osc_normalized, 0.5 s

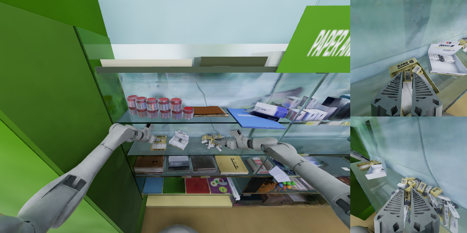R 658 -311 59, 66 55 -52, 63 -77 -1, 20. L 688 172 50, 62 -31 -72, -45 -89 0, 32. Base. Camera 57 25 638, 87 0 -50, -1 -100 0

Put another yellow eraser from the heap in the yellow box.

[-0.001, -0.008, 0.008, 0.000, 0.000, 0.000, 0.77, 0.028, 0.043, 0.023, 0.009, -0.021, 0.005, 0.45, 0.000, 0.000, 0.000]
